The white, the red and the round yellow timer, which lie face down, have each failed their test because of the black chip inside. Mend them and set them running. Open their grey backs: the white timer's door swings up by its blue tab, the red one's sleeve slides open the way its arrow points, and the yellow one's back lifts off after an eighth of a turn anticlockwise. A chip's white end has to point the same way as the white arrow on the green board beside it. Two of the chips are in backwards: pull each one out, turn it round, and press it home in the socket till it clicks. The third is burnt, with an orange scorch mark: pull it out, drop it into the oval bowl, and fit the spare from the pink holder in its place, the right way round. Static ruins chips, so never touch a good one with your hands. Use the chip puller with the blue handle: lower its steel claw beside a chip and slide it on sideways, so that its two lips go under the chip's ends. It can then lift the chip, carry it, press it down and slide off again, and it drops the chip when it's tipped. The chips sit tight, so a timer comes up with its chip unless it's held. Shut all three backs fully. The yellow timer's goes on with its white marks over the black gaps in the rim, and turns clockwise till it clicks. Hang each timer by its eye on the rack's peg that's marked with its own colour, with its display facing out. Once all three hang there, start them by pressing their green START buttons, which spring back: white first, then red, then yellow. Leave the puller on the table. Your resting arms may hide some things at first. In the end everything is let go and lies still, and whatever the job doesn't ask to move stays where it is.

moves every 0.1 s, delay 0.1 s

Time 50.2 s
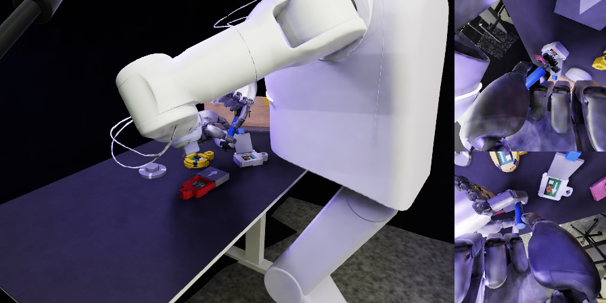C524 R507583490470595505520501598017e564473530 L503594490571567523478490597036e473535384

L489489496
L484485494
R492500495498505501490 L479488490501497499500
R485500491496510501490 L475492485502494499500
R470500482493519502490 L468505474505482498519
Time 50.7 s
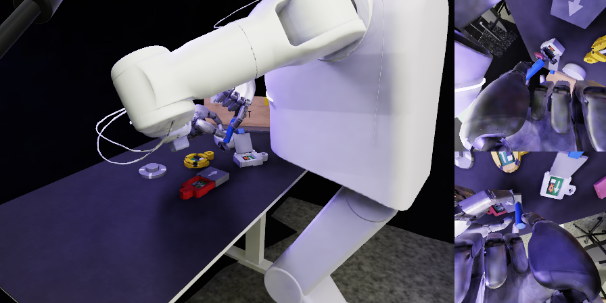C524 R504583489469595505525503597017e563474530 L495589487570566526475489596036e473531378

R457499474490527503490 L463516466507471497519
R457500473489532500490 L461522461503465498523
R459501476489535497490 L461521461501463499516
R466503479489535493490e487526500 L464520463498464500519
R473506481489534490490e488529501 L466519465494464501513
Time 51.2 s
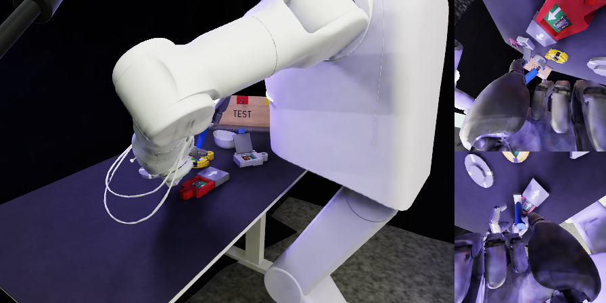C524 R483582476473596504573518566017e555483527 L475597469544562565426484566069e480527359

R484509483490533486490 L468518467492464503511
R493512483491531483490 L469517468490465505506
R499515486493523485490 L476516475491473504500
R502518489495515489490e494526500 L482516481492480503500
R501515495498507494490e498524503 L492514492496490502500
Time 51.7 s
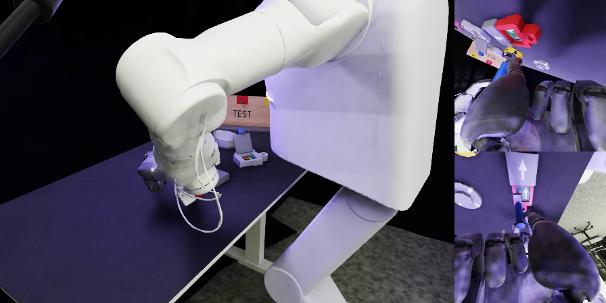C524 R477589468499600497599502517017e549494526 L459606454498574567403484515082e483526354

R501512499 L499511499
R500506500 L501506500
R500502500
hold
hold
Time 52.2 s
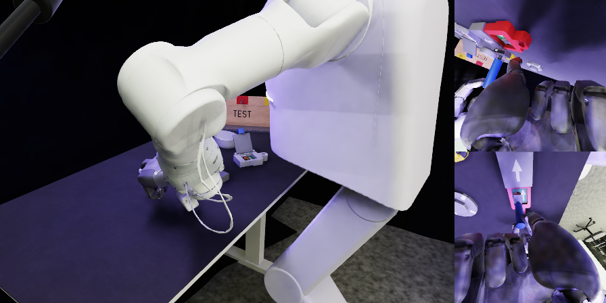C524 R477593467503600496599498513017e549501526 L458610452494575565402483510082e483528356

R500504501500500502490 L501506501500499500500
R501507501 L502512501500498500500
R502509500 L502514501
R500509500e502514504 L501513501
R500505500e503514505 L500510501
R500502501 L500507500e506509498
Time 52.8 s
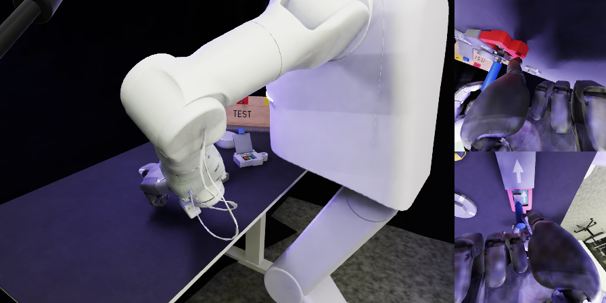C524 R477596467501600496599500513017e549504527 L458616453492575565402482509082e483532358

L500503500e506506496
L502503499
L502502499
L501502499
L501502499
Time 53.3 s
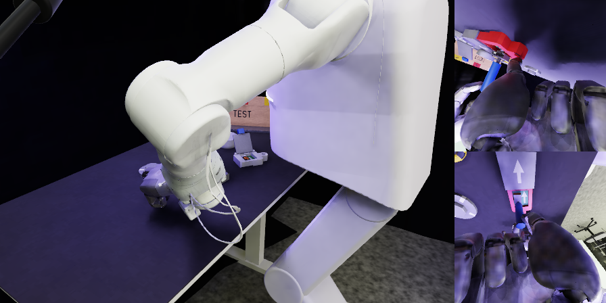C524 R477596468501600496599500513017e550506528 L458616453492575566402482508082e484534357

L501502499
L501502499
L501502499
L501502499
L501502499
L501502499
L501502499
L501502499
R501500500500500502490 L501502499
R502501500 L501502499
R501502501 L501502499
R500503500 L501502499
R500504501e503511504 L501502499
R500504500e504512504 L501502499
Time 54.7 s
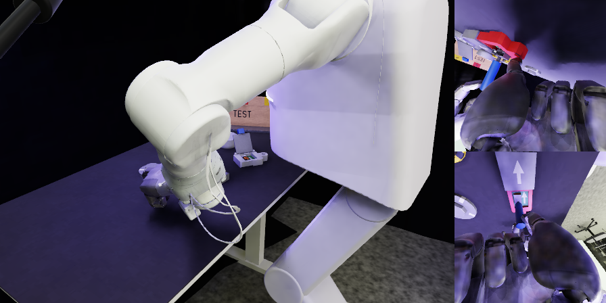C524 R478597468499600496599501513017e550506528 L458616453492575566402482508082e484534357

R500502501 L501502499
R500502500 L501502499
R500503500 L501502499
R500503500 L501502499
R500503500e503509503 L501502499
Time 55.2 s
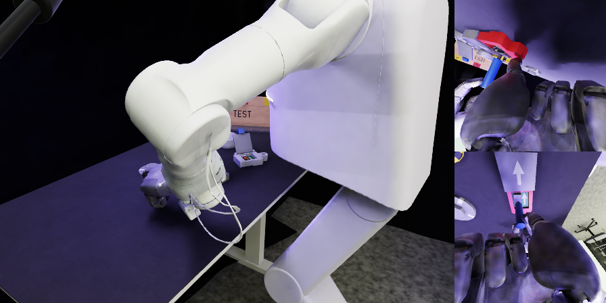C524 R478599468499600496599501513017e551510529 L458616453492575566402482508082e484534357

R500504500e503511503 L501502499
R500503501 L501502499
L501502499
L501502499
L501502499
L501502499
L501502499
L501502499
L501502499
L501502499
L501502499
L501502499
L501502499
L501502499
L501502499
R502500501 L501502499
R502499502500500501490 L501502499
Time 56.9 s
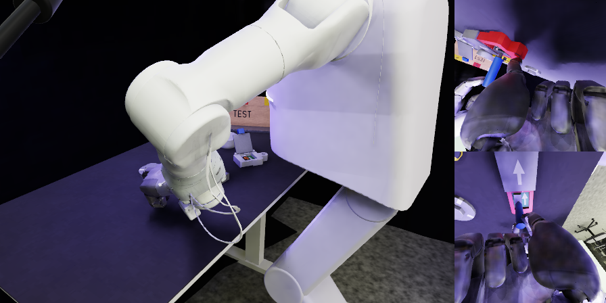C524 R478600468499600496599501513017e551512529 L458616453492575566402482508082e484534357

R501499501 L501502499
L501502499
R503500498 L501502499
R505500496 L501502499
R506499496 L501502499
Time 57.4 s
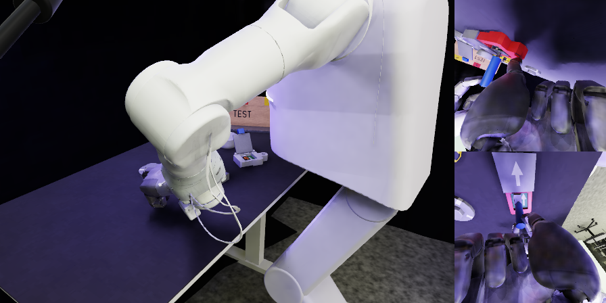C524 R479600467499600496599502513017e552512530 L458616453492575566402482508082e484534357

R506499496e504506504 L501502499
R505500496e504507504 L501502499
R506501496 L501502499
R504500498 L501502499
L501502499
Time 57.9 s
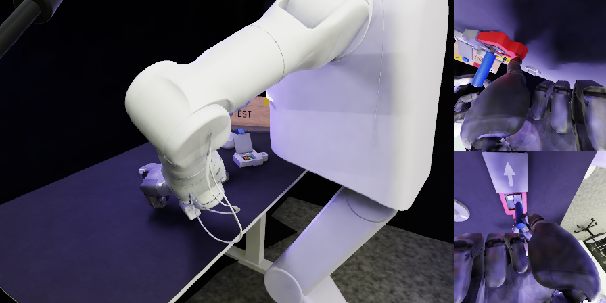C524 R482600465499600495599502513017e553514531 L458616453492575566402482508082e484534357

R500495500 L501502499
R499490500 L501502499
R498484502 L501502499
R498481503 L501502499
R497479503 L501502499
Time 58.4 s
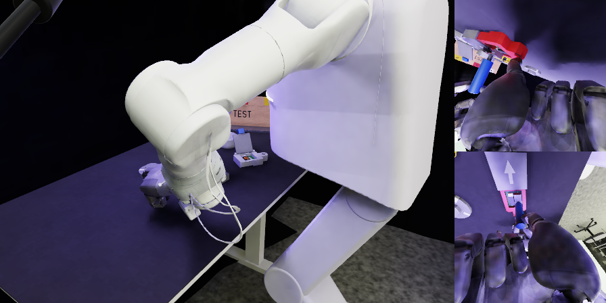C524 R481595465499600496599502513017e554511532 L458616453492575566402482508082e484534357

R497478503 L501502499
R497484502 L501502499
R498490501 L501502499
R500496500 L501502499
L501502499
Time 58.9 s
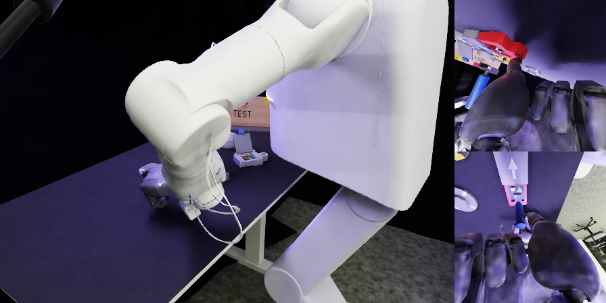C524 R480587466499600496599502513017e555507533 L458616453492575566402482508082e484534357

L501502499
L501502499
L501502499
L501502499
L501502499
L501502499
L501502499
L501502499
L501502499
L501502499
L501502499
R501498500500496500490 L501498499
R501496501500492500490 L501494499
R502493501500484500490 L500483499
R504490501500477500490 L500474500
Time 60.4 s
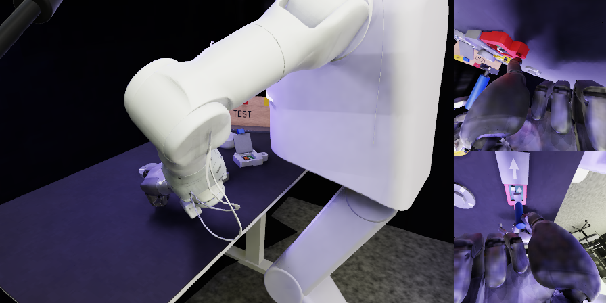C524 R481585466499600495596502527017e555504533 L459613453493576565402483509082e485531356

R504490501500477500490 L508471504506510495484
R503491501500480500490 L517471507511521490484
R502494500500486500490 L522468508514527487472
R501496500500492500490 L526466510516529485480
R501498500500496499490 L524469509515527486484
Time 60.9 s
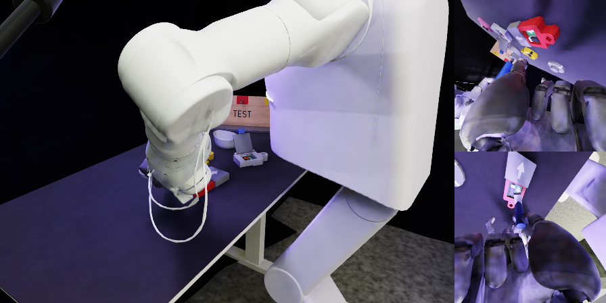C524 R483581466500600495584502554017e555500533 L468599456528562574408496539050e485522351

L521474508513524488494
L514482506509516493500
L508489504505509496500
L504495503502504498500
L500498502
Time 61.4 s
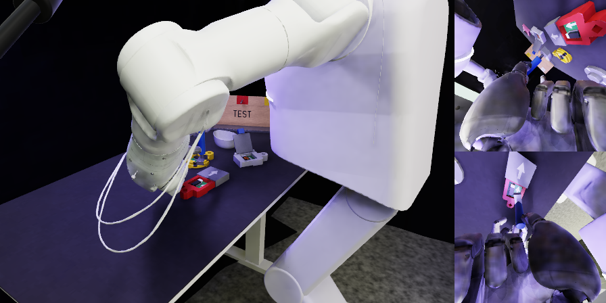C524 R483581466501600495583502556017e555500533 L477589459560543568425501566039e484523352

hold
hold
L502500503
L504501506
L508504511
L512507514
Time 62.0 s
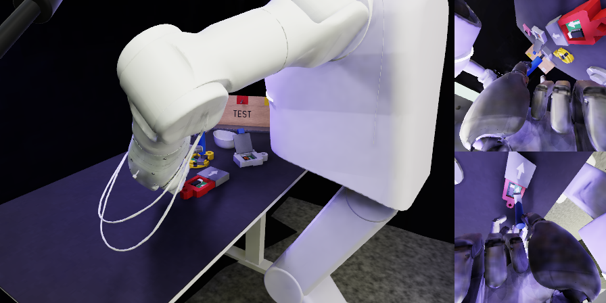C524 R483581466501600495583502556017e555500533 L478590461559543568424500565039e484524353

L512507513
L510507512
L507505509
L504503505
L501501502500500499469
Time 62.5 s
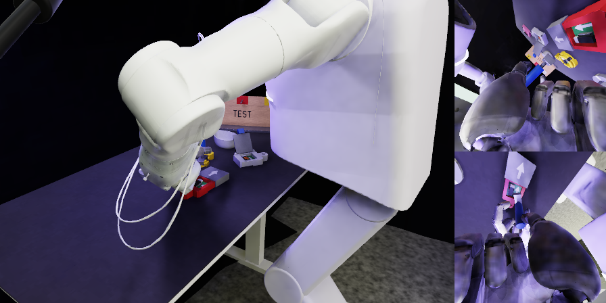C524 R483581466501600495583502556017e555500533 L483593467560542568425500566039e483528356

L500500501500500499469
L500500500500500500492
L500500500500500500492
L499500500500500500492
R500500499500500500524
R500500500500500500524
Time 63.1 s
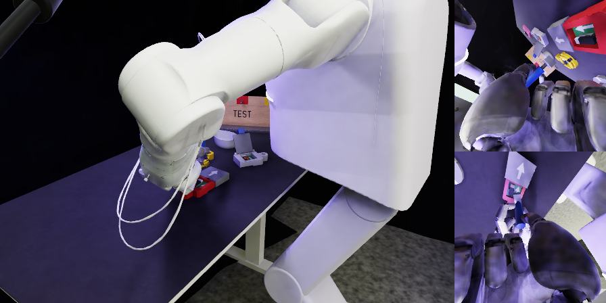C524 R483581466501600495583502556018e555500533 L483593467560542568425501566017e483528356

R500500500500500500516
hold
hold
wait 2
R500497500 L498500508500498500490
R500494500 L495500515500495500490
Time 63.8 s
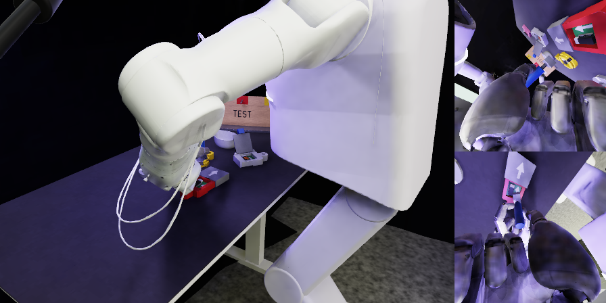C524 R483581466501600495583502556035e555499533 L482593468559542569424501565017e482530358

R500485500 L489499532500490501490
R500478501 L484499547500487501490
R497480509500505500500 L482499554501485500490
R494484516500509500500 L481499557501484500490
R487492535501520500500 L481499558501484500490
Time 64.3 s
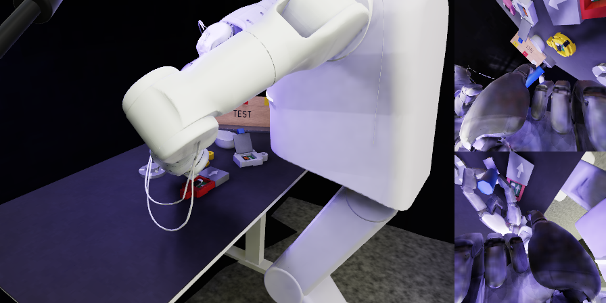C524 R482572469501600495585502552035e557496534 L474593489542543580411501546017e480538368

R481498550501530500500 L481499558501484500490
R479501555500532500500 L485499551501486500490
R479501555500532499500 L487498544500488500490
R480501555500532499500 L491499529500493500490
R480500554500532500500 L496498518501496500490
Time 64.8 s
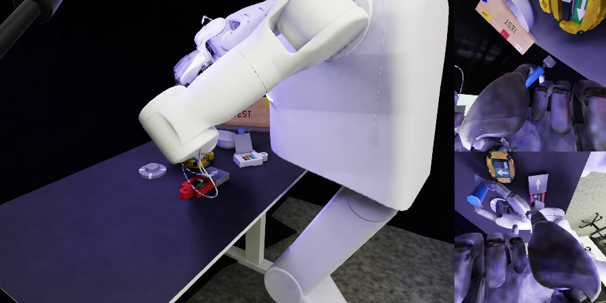C524 R470571499499600496600501493035e563497539 L465593516520542588402501521017e480549390

R483501546500527499500 L498500508
R486501539500523499500 L500499503
R490501526500515500500
R494501515500509500500
R497500506500504500500
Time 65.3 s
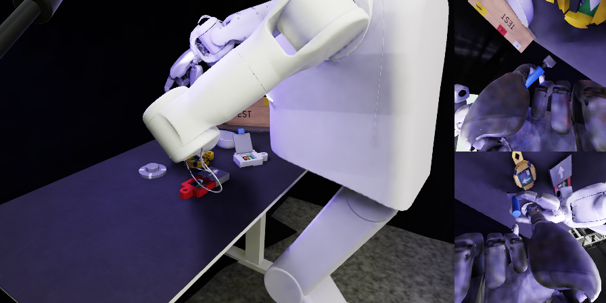C524 R463571517498600497591500459035e564500540 L464593518518542589402501519017e480550394

hold
hold
hold
R501503500
R501506500
R500513500501499501500
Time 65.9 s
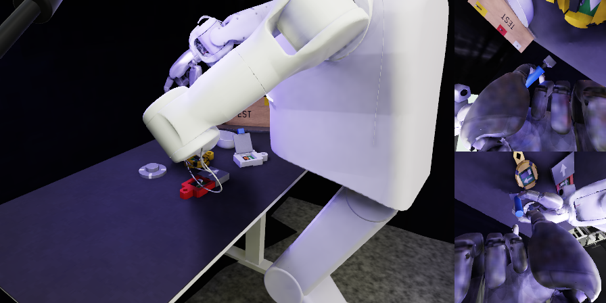C524 R463573517498600497590500457035e563502540 L464593518518542589402501519017e480550394

R500518501
R501518500
R500515500
R499510500e496498497
R500506499e497496497
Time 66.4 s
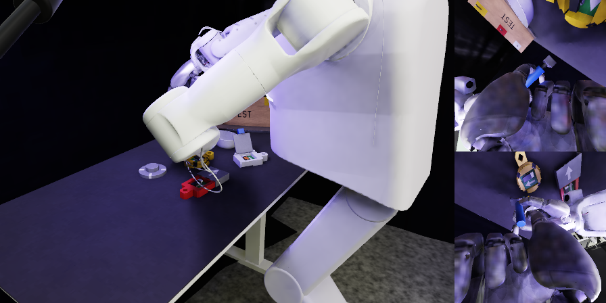C524 R463580518498600498591501458035e562504540 L464593518518542589402501519017e480550394

R499502499501500501470
R500501500500500501470
R500500500500500500490
R500500500500500500493
R500500500500500500493
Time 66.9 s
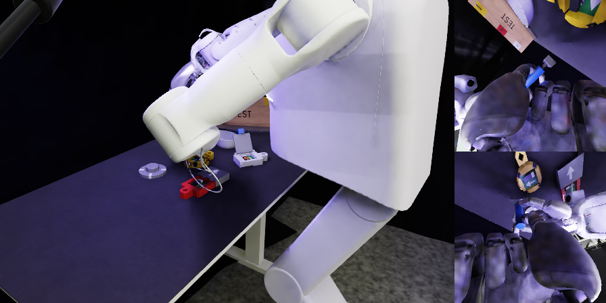C524 R463581518497600498591502458017e562504539 L464593518518542589402501519017e480550394

R500500500500500500493
L500500500500500500523
L500500500500500500523
L500500500500500500516
hold
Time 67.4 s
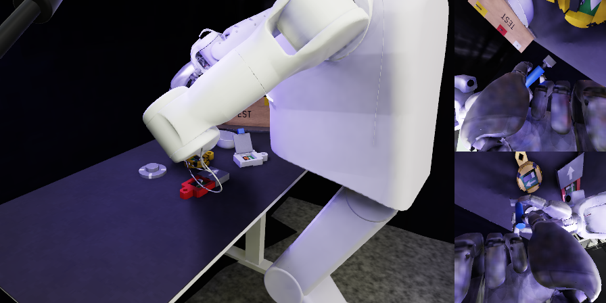C524 R463581518497600498591502458017e562504539 L464593518518542589402501519034e480550394

hold
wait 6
L500499497
L499497494
L497494485
L495492479
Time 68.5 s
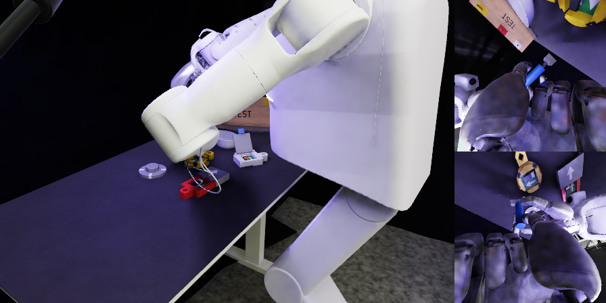C524 R463581518497600498591502458017e562503539 L464592516518542589402500519035e480549392

R504503496500495500490 L497495478497501499500
R507505492500490500490 L500497479494503497500
R515510484500479500490 L508510482484510490500
R521514476500470500490 L516521485475516485500
R518517481500476499490e500497500 L519523486473517484500
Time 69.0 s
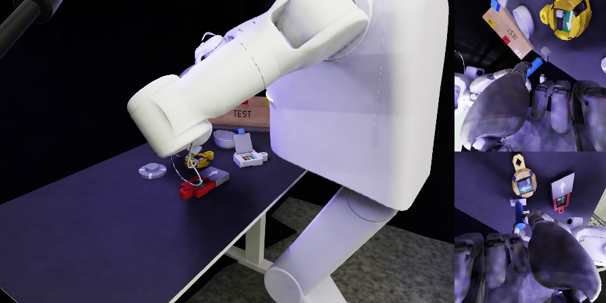C524 R468585512498600497598502481017e563503540 L466593506532554578405515529035e477542383

R512519487500484500490e497501498 L519524486473517484500
R505515493500492500490 L516522490479514487500
R502512499 L512519494484510490500e492491522
R500506500 L507516497492505494500e494493515
R500502500 L501510500
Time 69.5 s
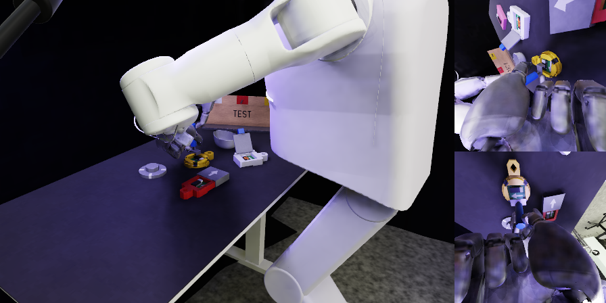C524 R473592507499600497600501501017e562504540 L474605500563566541422550538035e472536390

L501506499
hold
hold
hold
R499507500 L499508500500501501500
R499513500501500501490 L499514500499502501500
